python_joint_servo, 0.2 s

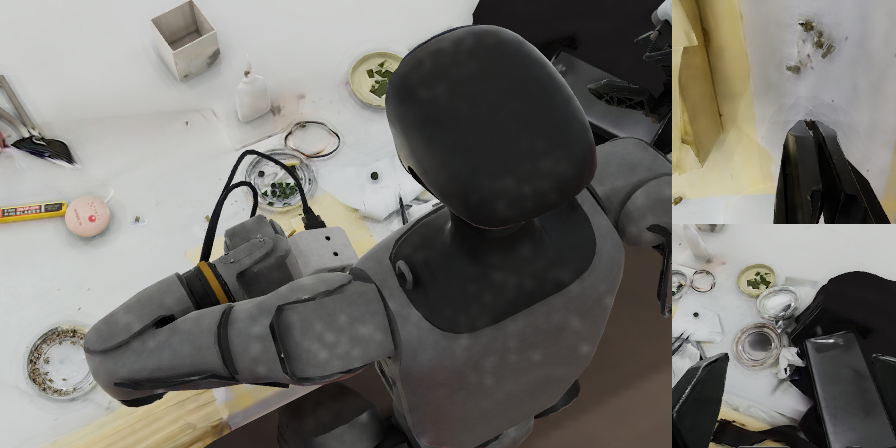R joints 23 -34 -68 -45 17 68 82, 162 -280 192, 74 32 -59, 35 -93 -6, 82. L joints -40 61 -69 -53 2 83 -53, 142 124 20, -2 -11 -99, -100 4 1, 3. Camera -257 262 1068, 40 -20 -89, -45 -89 0
right.servo_j([0.394, -0.597, -1.182, -0.781, 0.292, 1.192, 1.430])
right.gripper.move(0.082)
left.servo_j([-0.693, 1.069, -1.202, -0.924, 0.027, 1.446, -0.921])
left.gripper.move(0.003)

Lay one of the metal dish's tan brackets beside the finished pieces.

left.servo_j([-0.696, 1.053, -1.219, -0.928, 0.034, 1.448, -0.917])
left.gripper.move(0.000)
